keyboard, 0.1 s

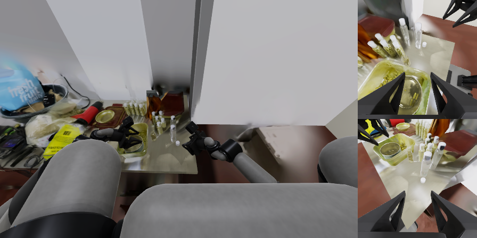R 43 571 386, -60 63 50, 64 0 77, 58. L -211 568 412, 71 62 33, 42 0 -91, 58. Base. Camera 706, 0 72 69, 100 0 0

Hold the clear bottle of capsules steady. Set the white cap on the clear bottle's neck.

R> f8 w6 x1 L> d3 f5 w7 k1 e1 j1 x9
